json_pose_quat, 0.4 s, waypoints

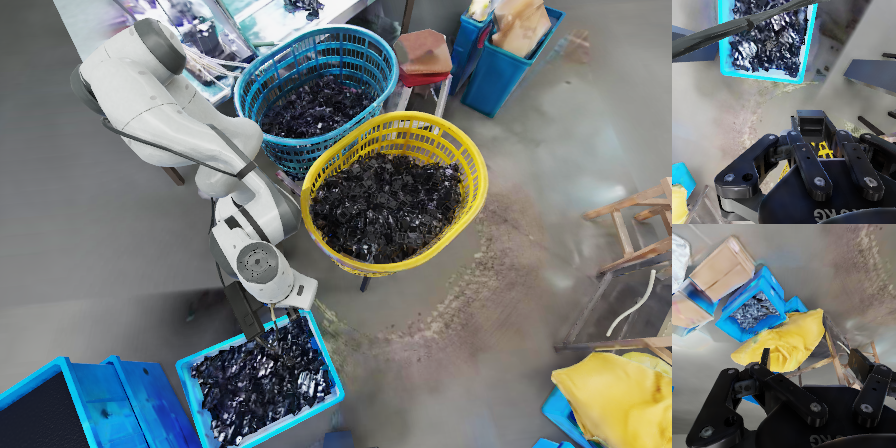R 320 -617 974, 45 -11 -88, 28 96 2, 88. L 13 41 841, 0 0 -100, -15 99 0, 30. Camera 71 -149 1688, 15 37 -92, 93 -38 0
{"right": {"position": [0.320, -0.617, 0.974], "rotation": [0.240, 0.140, 0.960, -0.022], "gripper": 0.088}, "left": {"position": [0.013, 0.041, 0.841], "rotation": [0.000, -0.075, 0.997, 0.001], "gripper": 0.030}}

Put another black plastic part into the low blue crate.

{"left": {"position": [-0.107, -0.008, 0.729], "rotation": [0.001, 0.040, 0.999, -0.001], "gripper": 0.000}}
